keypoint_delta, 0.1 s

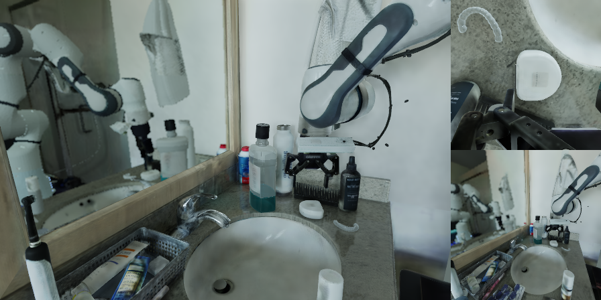R 242 306 705, 0 100 9, -99 -1 13, 88. Camera 401, -1 25 97, 100 4 0

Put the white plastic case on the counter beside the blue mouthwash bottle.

R506487485503500499503502503
